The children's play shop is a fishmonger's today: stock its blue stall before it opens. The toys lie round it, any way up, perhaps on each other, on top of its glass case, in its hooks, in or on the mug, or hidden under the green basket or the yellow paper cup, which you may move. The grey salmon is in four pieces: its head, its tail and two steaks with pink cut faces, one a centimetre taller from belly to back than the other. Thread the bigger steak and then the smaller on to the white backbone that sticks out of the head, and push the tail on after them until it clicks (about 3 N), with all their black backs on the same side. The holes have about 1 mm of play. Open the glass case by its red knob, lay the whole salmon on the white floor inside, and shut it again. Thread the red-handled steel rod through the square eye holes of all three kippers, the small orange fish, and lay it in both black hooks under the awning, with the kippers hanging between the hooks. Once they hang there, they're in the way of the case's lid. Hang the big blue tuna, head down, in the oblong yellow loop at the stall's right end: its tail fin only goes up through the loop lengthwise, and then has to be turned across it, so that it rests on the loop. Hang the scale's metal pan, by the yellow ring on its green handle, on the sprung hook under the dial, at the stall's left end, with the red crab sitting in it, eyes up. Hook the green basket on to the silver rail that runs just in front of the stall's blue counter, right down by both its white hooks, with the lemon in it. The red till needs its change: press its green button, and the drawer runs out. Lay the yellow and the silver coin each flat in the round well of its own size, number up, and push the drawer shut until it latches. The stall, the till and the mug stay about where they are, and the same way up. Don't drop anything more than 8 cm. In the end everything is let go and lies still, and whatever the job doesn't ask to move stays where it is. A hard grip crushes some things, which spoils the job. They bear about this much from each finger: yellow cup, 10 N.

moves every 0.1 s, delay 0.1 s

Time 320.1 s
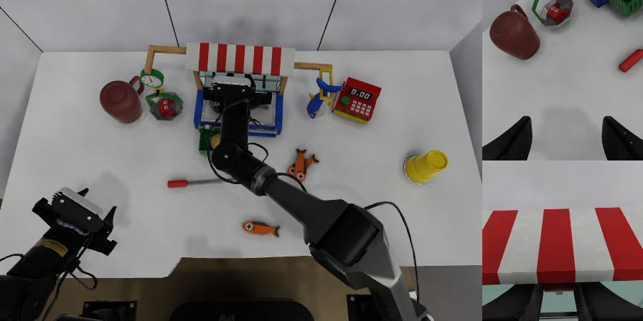C572 R501647353506505600600501494022 L433650277510571570578538450054

R500502499500500500495
R500502500500500500495
R500502500500500500505
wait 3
R499504490498500500500
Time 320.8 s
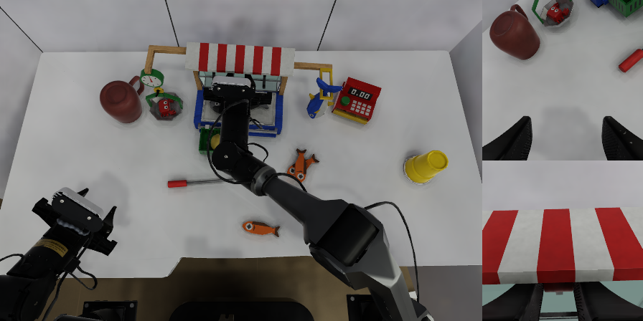C572 R501647353505505600600501495022 L433650277510571570578538450054

R498507481496500500500
R499511475493500500500
R499514471492501501500
R499517471491501501500
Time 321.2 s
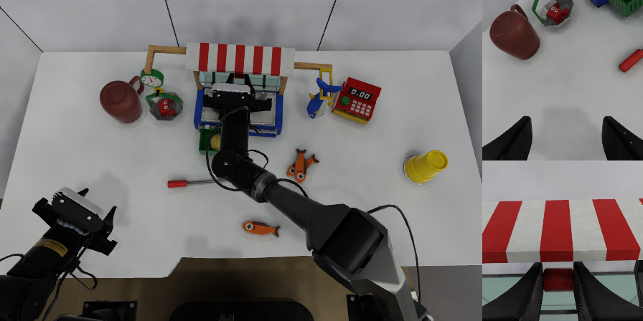C572 R501648347505509600600501495022 L433650277510571570578538450054

R499519472490501501500
R499522473490501501500
R499524474490501501500
R499527476490501501500
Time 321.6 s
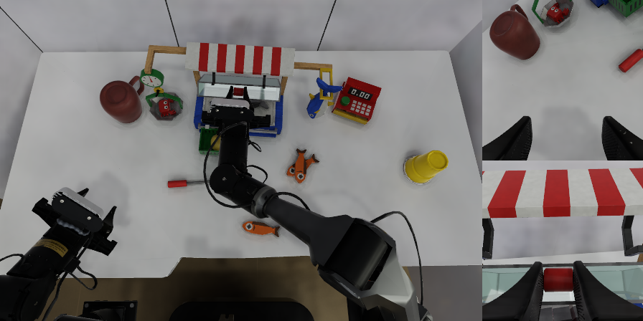C572 R500653339505517598600501495022 L433650277510571570578538450054

R499529477490501501500
R499531480490501501500
R499531482490500501500
R499523488492500501500
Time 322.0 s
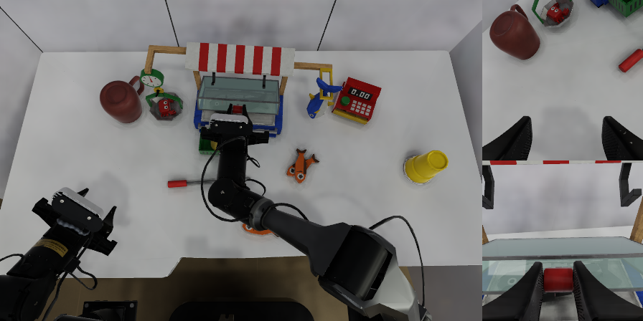C572 R500661332505525597600501494022 L433650277510571570578538450054

R499521490493500501500
R499520492494500501500
R499520493494500501500
R499516494495500501500
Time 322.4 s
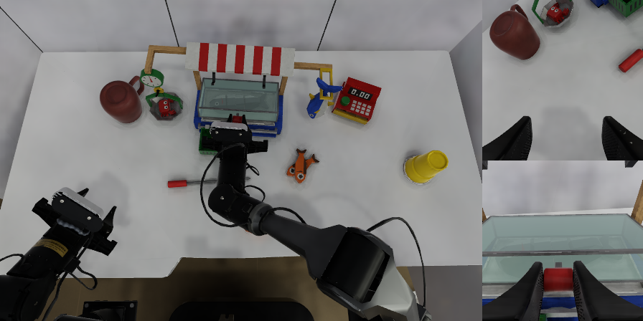C572 R500666330505531595600501495022 L433650277510571570578538450054

R499514495495500501500
R500513496496500501500
R500512496496500501500
R499512497497500501500
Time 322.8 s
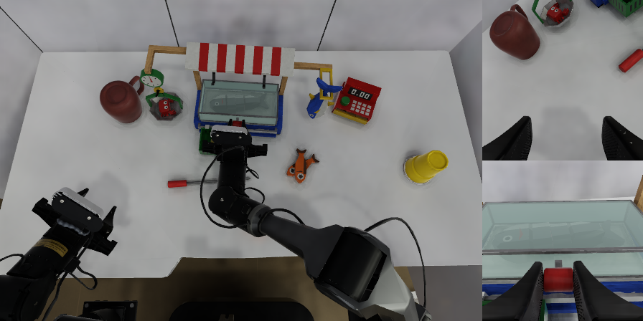C572 R500670329505533594600501495022 L433650277510571570578538450054

R499512497497500501500
R500511497497500501500
R500508498
R500506498
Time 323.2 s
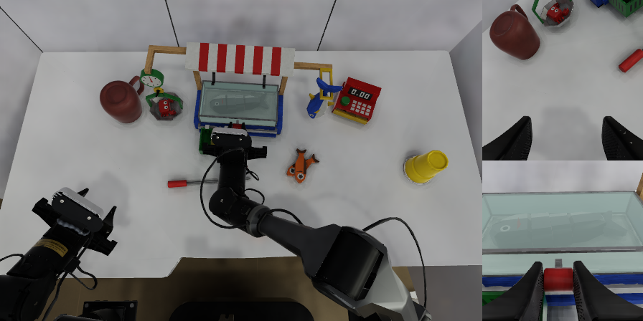C572 R499672328505535594600501495022 L433650277510571570578538450054

R500506498
R500506498
R500506498
R500506498
R500505498
R500505499
R501504499
R501504499
R500504499
R500503499
R500503499
R500503499
R500503499
R500503499
R500502499
R500502499
R500502499
R500502499
hold
R500502499
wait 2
R500502500500500500517
R500502500500500500517
R500496502501500498510
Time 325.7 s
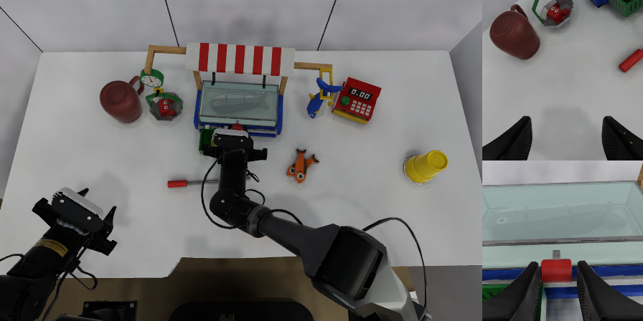C572 R500678326505541591600503494038 L433650277510570570578538450054

R499481506505500498500
R499479506506500498500
R499480506506500499500
R499478492505500499500
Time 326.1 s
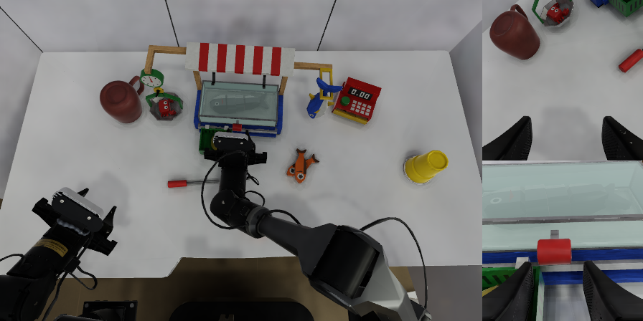C572 R500678326505540592600502494038 L433650277510570570578538450054

R497476478503499500500
R498480470
R499488467500499501500
R514495471498497507500
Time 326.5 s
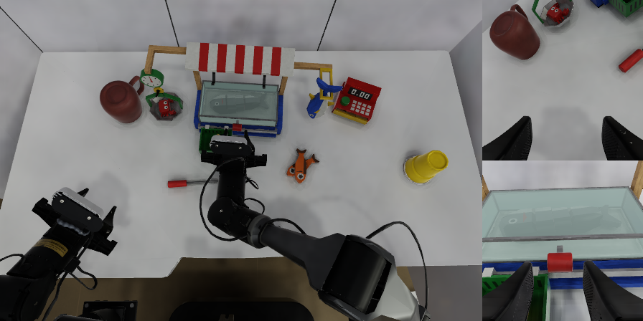C572 R499669320503535593600502496038 L433650277510570570578538450054

R527498475497495513500
R536499482496494516500 L505502503497504502500
R538499488495493517500 L511505507494509503500
R539499490494493516500 L515507509492513503500
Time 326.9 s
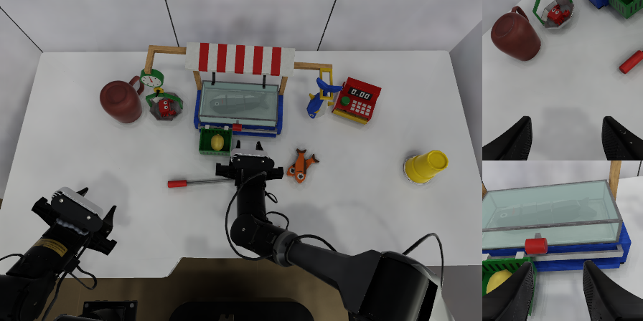C572 R508667314495537593599513500038 L434649278511570570577539449054

R540498491494494514500 L517512508490514504500
R540498491494495512500 L517513506489514504500
R540498492493495510500 L515513506489513504500
R529501493494496507500 L513511503491510503500
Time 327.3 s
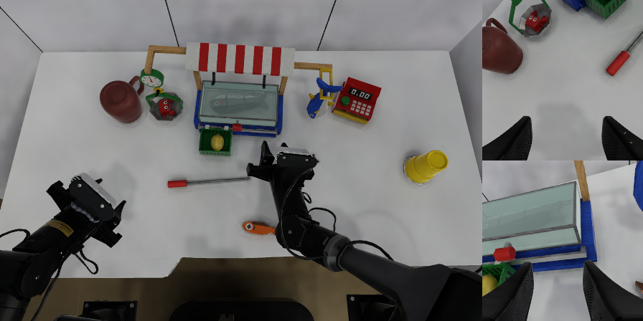C572 R522664312485540590596529503038 L438650282517576562567537436054

R529500492494496506500 L513512503491511503494
R533499490494496505500 L514514503490511503494
R539497489493496505500 L516515504489513503500
R529500490494497503500 L513512502491510502500
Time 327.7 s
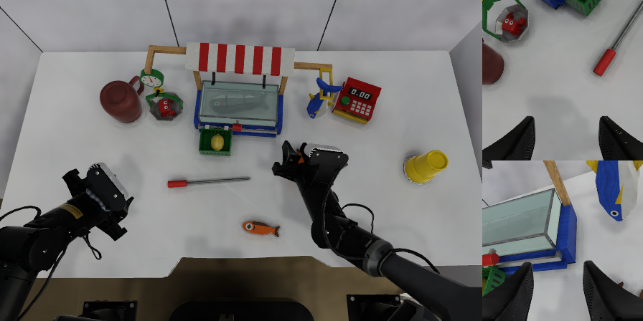C572 R535660311479543588593536505038 L443654285522583551556532424049

R527499487494497501500 L513513502491511503500
R531498484494497500500 L513515503490512503500
R537495482494497499500 L515517504488513504500
R527499485494497499500 L512515501490510503500
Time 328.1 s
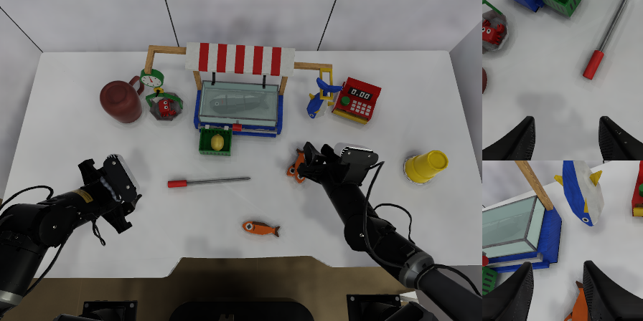C572 R544657309476545586592538505038 L446657287525587543548528417049

R525500481493497498500 L513516501490510503494
R528499476492498497500 L514518502490511503494
R533497472491498495500 L516520504489513504500
R523500477492498495500 L512516501491511503500
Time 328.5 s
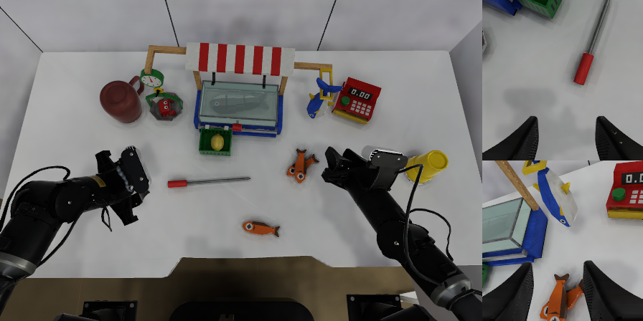C572 R556653303476549583593537505038 L450662290526591531536521409043

R520502473491500495500 L512518501490511503500
R522501469489502495500 L514521502489512503500
R526500465488504494500 L516524502488512504500
R522501472490503494500 L513520500490510503500
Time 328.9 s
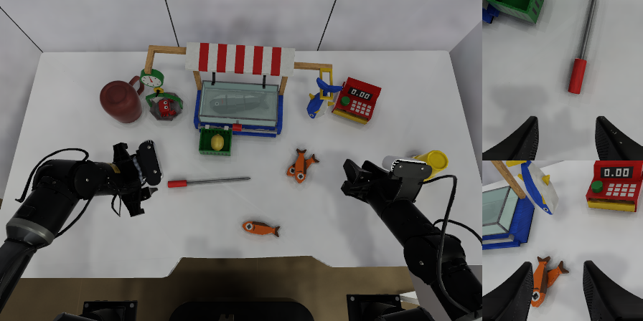C572 R563651294479558579595530503038 L454667293526594520525514404043

R516500475491504497500 L511519499491509503500
R513499478493505498500 L510518499492508503500
R511499479493505499500 L509517498492508503500
R510499482494505499500 L508516497492507502500
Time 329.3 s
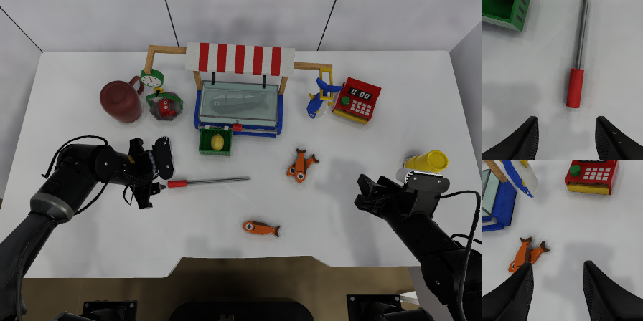C572 R568650287485564575596527497038 L457672295525596513518508402043

R507500484495503499500 L506514496493506502500
R506500487495503500500 L505512495494505502500
R505500489496503500500 L505510495495505502500
R504500490496503500500 L505509495495505502500
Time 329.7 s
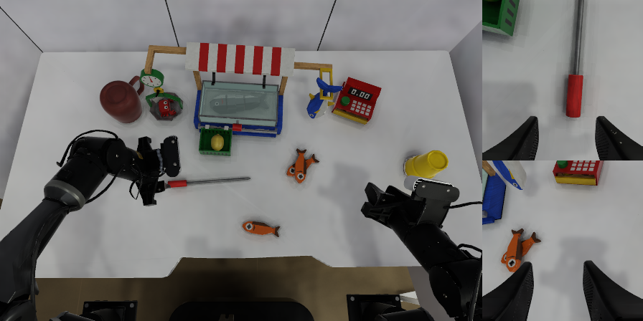C572 R570650283487567573597525494038 L459675296525597508514505401043

R505500490496503500500 L505509495495505502500
R504500490496502500500 L504510495495505502500
R502501492497501500500 L502509494495504502500
R501501495 L501507494496503502500
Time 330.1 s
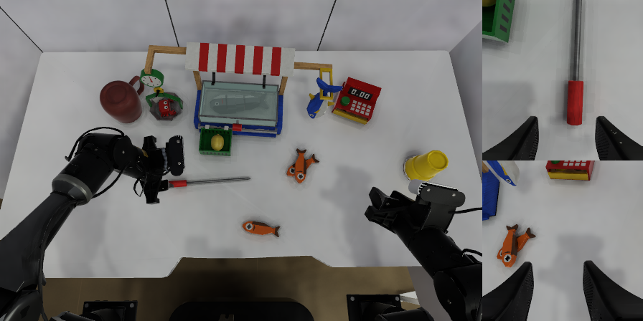C572 R571649281490569572597524491038 L460677296524597506511503401043

R501501497 L501505493496502501500
R501501498 L500504493497502501500
R500501498 L500504493497502501500
R500501498 L500504493497502501500
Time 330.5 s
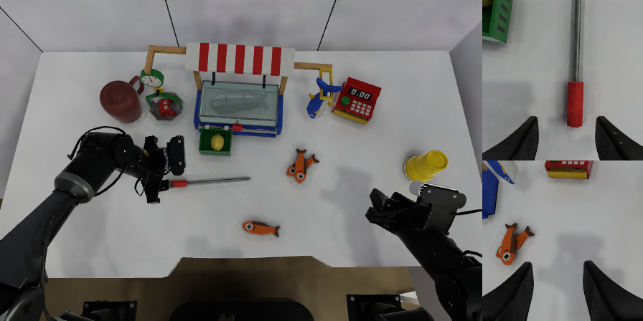C572 R572649280490569572597524491038 L460677296524597505510503401043

R500501498 L500503494497502501500
L500503495
L500502497
hold
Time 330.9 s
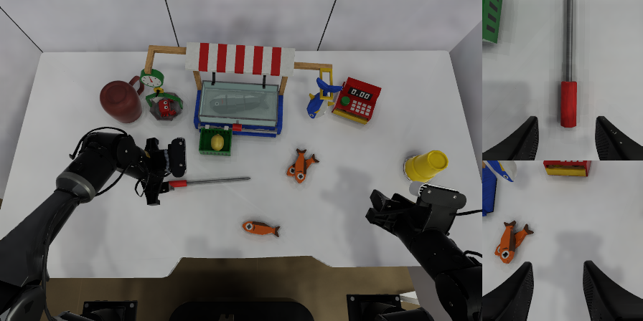C572 R572650280490570571597524490038 L460678295524597502509500400043

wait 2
L502509500
L504516500
L503516500
L504515502
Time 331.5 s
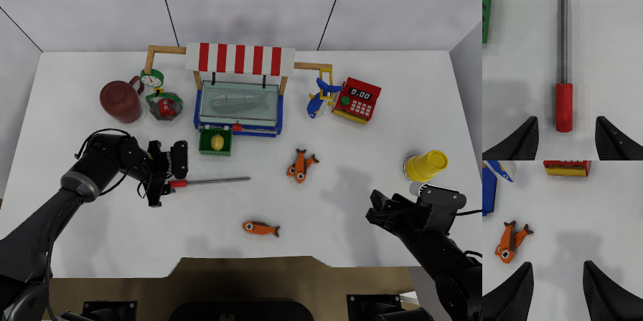C572 R572650280490570571597524490038 L461681294523597500508498400043

L504513503
L504512503
L504511502
L504508502
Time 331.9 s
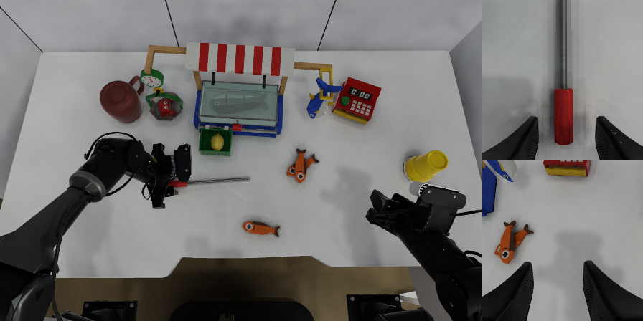C572 R572650280490570571597524490038 L461685294522597500508499400043

L504508502
L504508502
L504509502
L503506502
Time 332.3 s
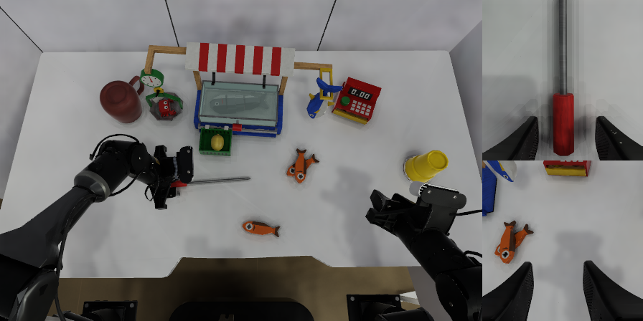C572 R572650280490570571597524490038 L462688294522597500507499400043

L503503502
L502501502
L502501502
L502501502
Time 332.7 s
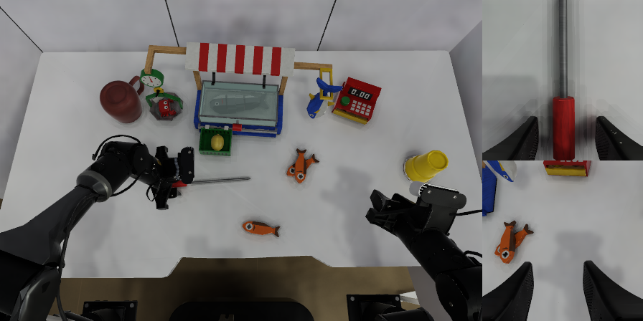C572 R572650280490570571597524490038 L462689294522597501507499400043

L502501502501498499460
L501500501500499499460
L501500501500499499472
L500500500500500500485
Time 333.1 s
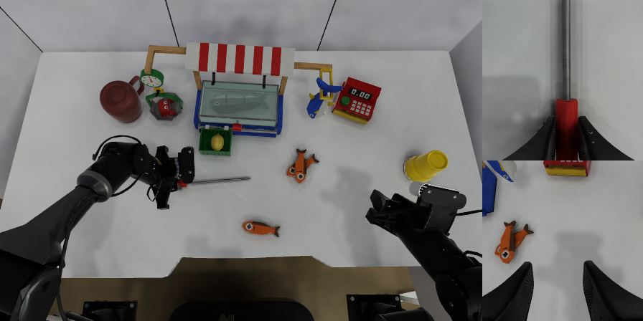C572 R572650280490570571597524490038 L463689295523597501508499400016

L500500500500500500485
L500500500500500500485
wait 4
R487501494501494500500
R474502489503487500500
R465506484504481499500
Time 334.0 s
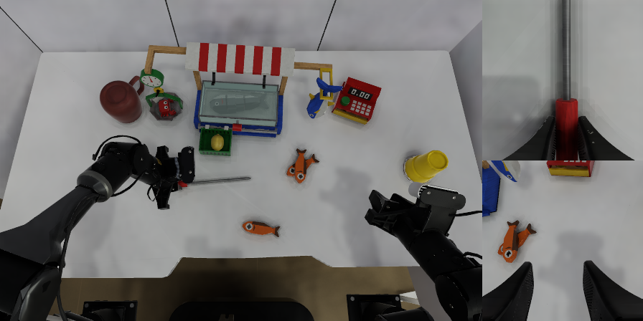C572 R568649279485568572597525496038 L463689295523597501508499400016

R464511482504479497500
R464514484506478496500 L500489499
R465515487507479496500 L500477498499499499490
R467518490508479495500 L504467490497493496490
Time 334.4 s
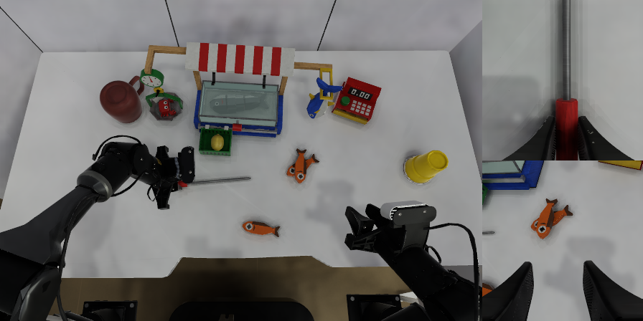C572 R556652272469565570595522522038 L463688294524597501508499400016

R469519492508479495500 L507459483495487493490
R479514496506485496500 L506468485496488494490
R478516496506485495506 L507470481494486493490
R474521496506482494506 L508471475492483492490
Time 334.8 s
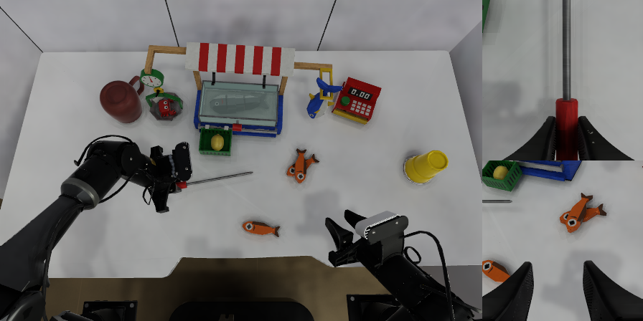C572 R548656270459561568590517540041 L465678290529596500520494402016

R470526494507479493506 L510470470490480490490
R470527494508478492500 L511470468490479489490
R470528494509477492500 L512474468489479489490
R471528493509477492500 L512477468489479489490
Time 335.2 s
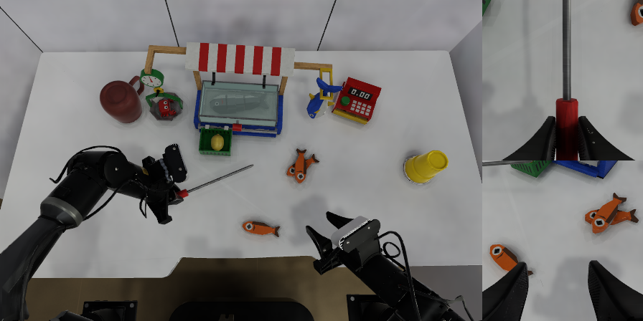C572 R539663268448559562580508560046 L468669281540592499540482410016

R472528492509476493506 L513480469489480489490
R473528491508476493506 L513482470489480489490
R474527490506475495505 L513484471489480489490
R475527490505475496500 L513486471488479490490
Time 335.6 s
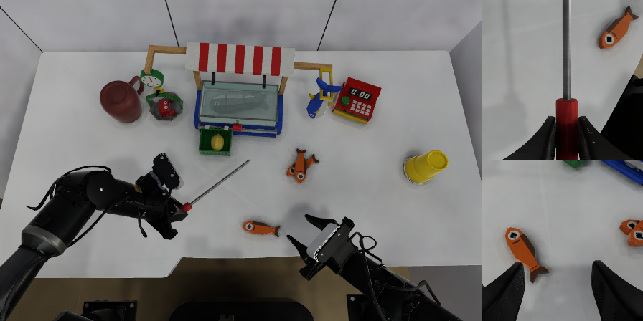C572 R532670267439558554566498576052 L472664273549587499554468422016

R475525489503474499500 L513487472489479490490
R476524488502474501500 L512488473489479490490
R481519491500476504500 L512490477490480491490
R484514493499479505500 L511491481492482492490
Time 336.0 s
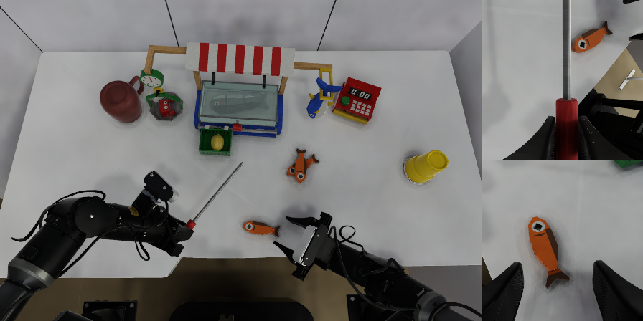C572 R524679265428558539544494590054 L475662263558582499566453441016

R487509495499482506500 L509492485494485493490
R491504496500488504500 L506494492497490495490
R495502499500490504500 L505494494497492496490
R498502501499492504500 L504495494498493496490
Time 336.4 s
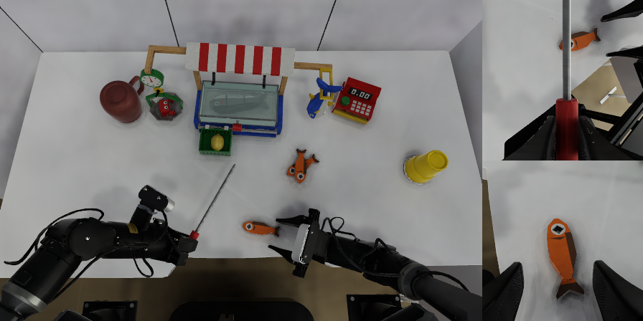C572 R521681265420554525528497596054 L478660257562578502571445456016

R499502502499491504500 L505495493498492496490
R499502501499491504500 L505495492498492496490
R499502501498491504500 L505495493497492496490
R499502500498492504500 L504495493497493497490
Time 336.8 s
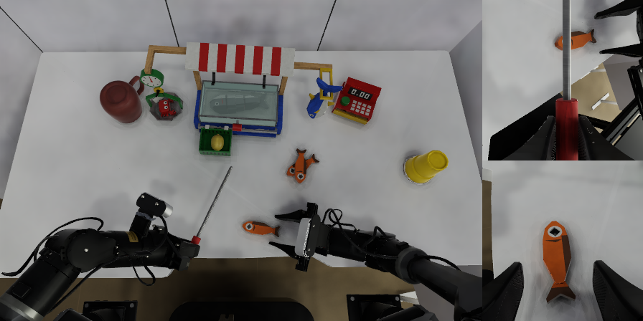C572 R521682267417552519522499598054 L479660255564576504572441463016

R499501499498494503500 L503495496499495497490
R499501497499496503500 L502495499500497498490
R499501496499497502500 L501496501
R499501496 L501496501
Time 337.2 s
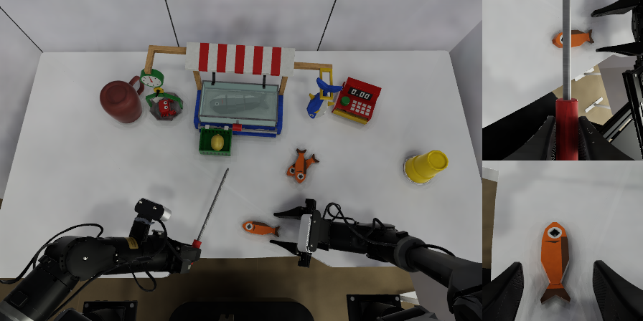C572 R521682267415550515517500599054 L480660253565576505573439469016

R499501496 L501496501
R499501497 L501496501
R499500497 L501496501
R499500498 L501497501
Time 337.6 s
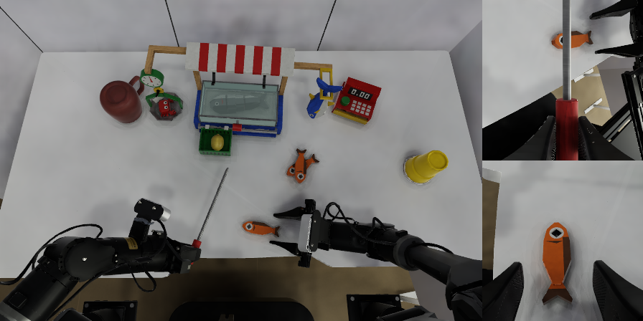C572 R521682267414549513516500599054 L480659253566575506573439469016

L501498501
hold
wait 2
R492504501
R486507502
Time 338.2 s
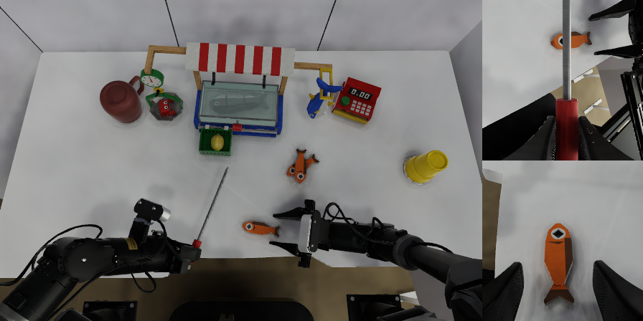C572 R520683266414549512515501599054 L480659253566575506573439469016

R486507503
R487506505
R488506505
R489507505
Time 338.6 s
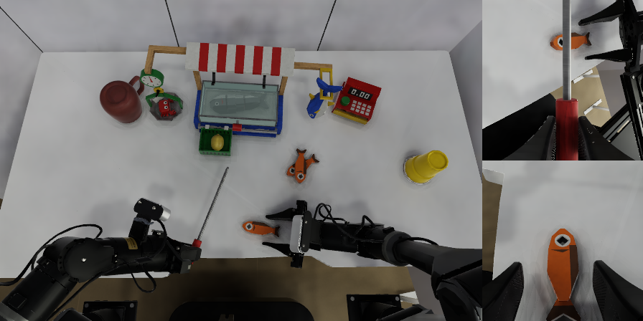C572 R515685267413549512514501599054 L480659253566575506573439468016

R491507505
R494506504
R494505504
R494505503
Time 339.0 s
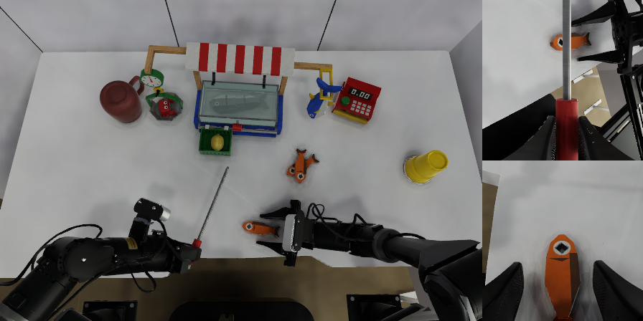C572 R513686267413549512514501599054 L480659254566575506572439468016

R493506504
R495505503
R498504503
R500502502
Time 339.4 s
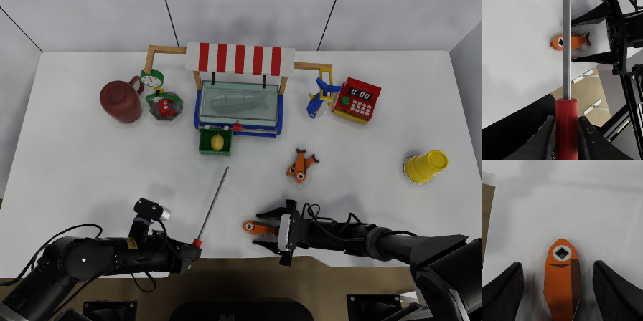C572 R511687267413549512514501599054 L480659254566575506572439468016

R500502502
R500502502
R500502502500501499495
R500502502500501499495
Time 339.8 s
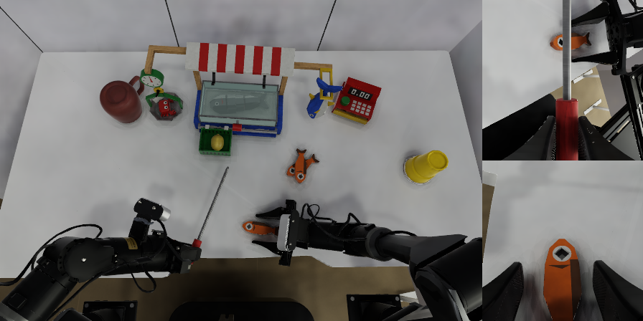C572 R511687268414549512515501599052 L480659254566575506572439468016

R500501501500500500490
R500501501500500500490
R501501500500500500490
R500500500500500500490
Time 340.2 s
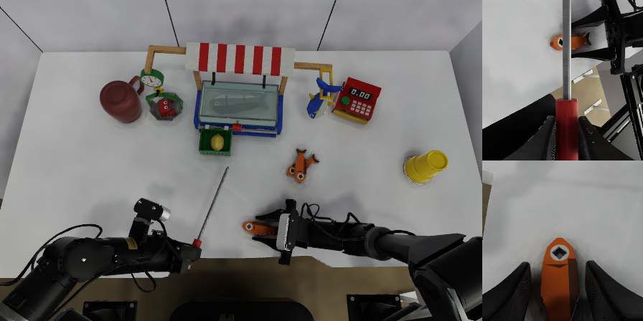C572 R511688268414549513515501599038 L480659254566575506572439468016

R500500500500500500490
R500500500500500500490
R500500500500500500490
R500500500500500500490
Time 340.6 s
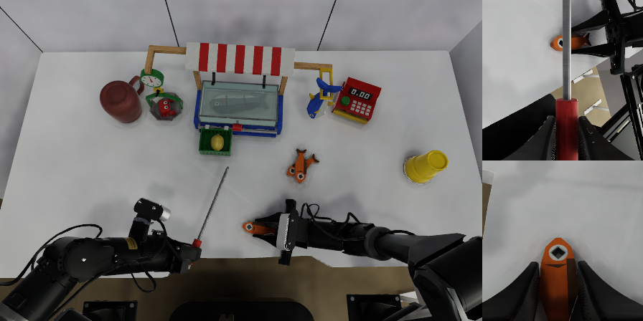C572 R511688268414549513515501599028 L480659254566575506572439468016

R500500500500500500495
R500500500500500500495
R500500500500500500495
R500500500500500500505
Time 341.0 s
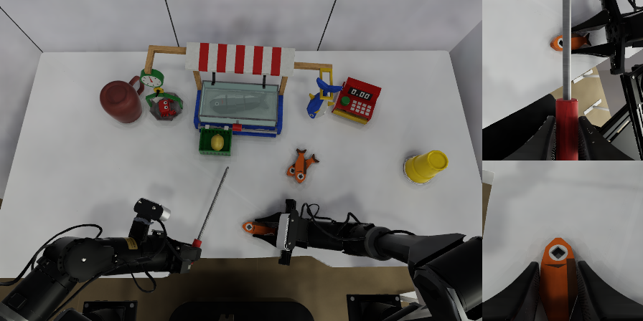C572 R511688268414549513515501599028 L480659254566575506572439468016

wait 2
R500490500
R501480500
R497471504507501499500
R493467507515501498500
R491466512520502497500
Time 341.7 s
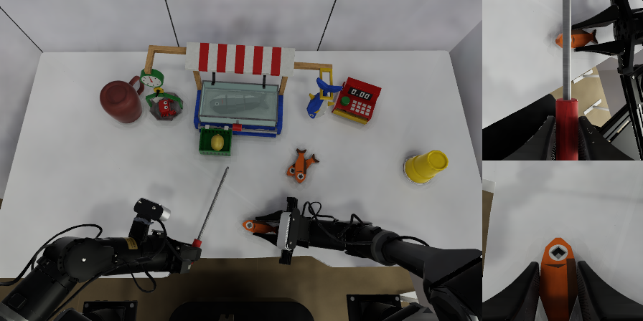C572 R510681269415550516515494599028 L480659254566575506572439468016

R492466516523504497500
R493466518524504497500
R493468519524505497500
R493469520524505496500 L493493496501498501490
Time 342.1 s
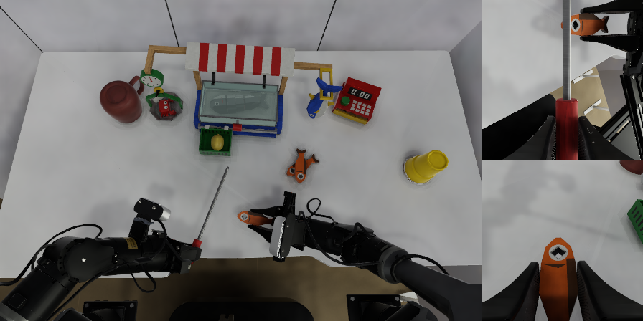C572 R507672274417547530517469594028 L480659254566575506572439468016

R493470520524505496500 L487486493501497501490
R493472521524505495500 L476482487501495504490
R493473521523504495500 L467483482500494506490
R496480515516503497500 L474491486500496506490
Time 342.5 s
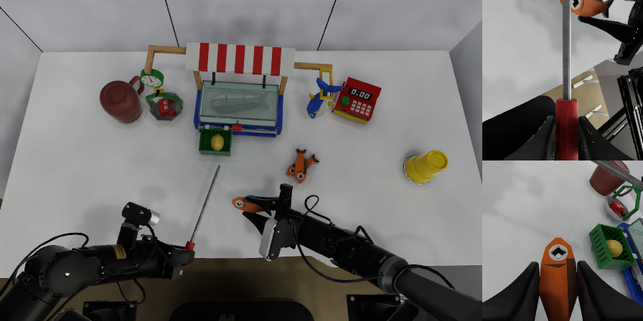C572 R504665280421542545517444581028 L475653251565575512575441470016

R495481515516503497500 L484498492499498504490
R493480515518503496500 L493502497
R491479518522503494500 L496502499
R491481520523504493500 L497502499
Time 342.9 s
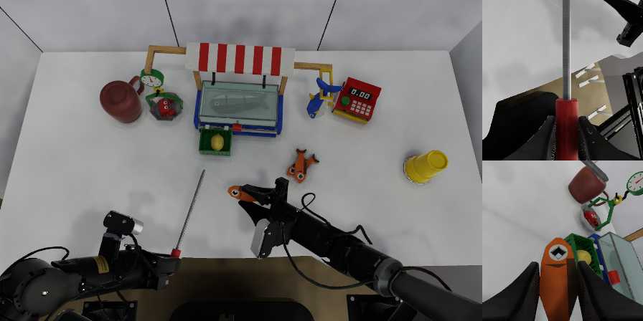C572 R502660285425537555515429569028 L471652249563577513577442473016

R490484519523504492500 L498502499
R489483519523503493500 L498502499
R488483517523503493500 L498501499
R488483516524502493500
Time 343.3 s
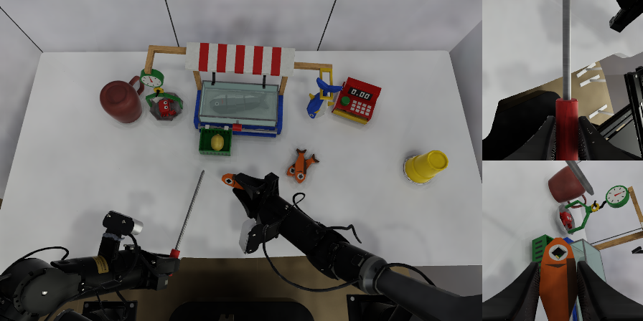C572 R499657290429530564507413549028 L471652248562577512577443472016

R487483513524502493500
R487483512524502493500
R487482509523501494500
R488483507521501495500
